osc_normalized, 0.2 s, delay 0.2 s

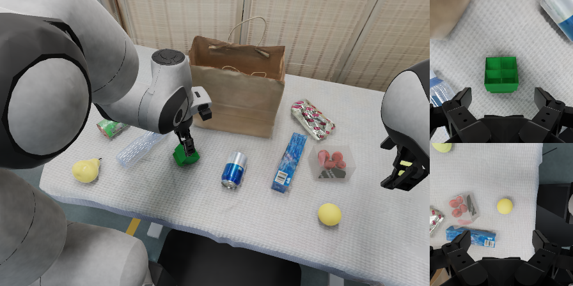R 337 -255 325, 2 1 -100, -100 2 -2, 85. L 403 225 101, 0 0 -100, -75 -66 0, 85. Camera -15 6 811, 52 15 -84, 28 -96 1

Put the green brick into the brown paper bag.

[0.000, 0.000, 0.000, 0.000, 0.000, 0.000, -1.00, 0.004, 0.002, -0.017, -0.005, -0.001, 0.003, -1.00]
